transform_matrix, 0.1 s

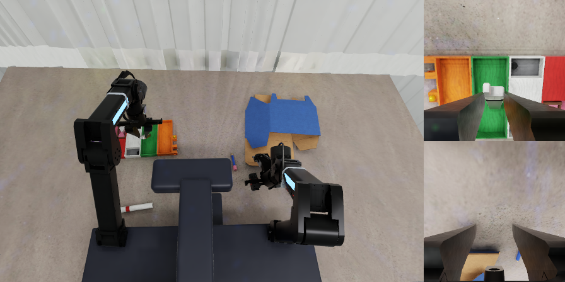R 217 -230 46, 18 21 -96, -16 97 18, 50. L 400 221 109, -13 2 -99, -6 100 3, 22. Camera -97 -32 945, 49 -2 -87, -2 -100 1
right matrix: -0.972 -0.156 0.177 0.217 -0.118 0.971 0.207 -0.230 -0.204 0.181 -0.962 0.046; gripper: 0.050
left matrix: -0.990 -0.061 -0.125 0.400 -0.064 0.998 0.019 0.221 0.124 0.027 -0.992 0.109; gripper: 0.022

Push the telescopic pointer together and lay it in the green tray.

right matrix: -0.993 0.042 0.107 0.178 0.055 0.991 0.120 -0.279 -0.101 0.125 -0.987 0.043; gripper: 0.043
left matrix: -0.997 -0.054 0.054 0.397 -0.054 0.999 0.008 0.217 -0.055 0.005 -0.998 0.104; gripper: 0.000
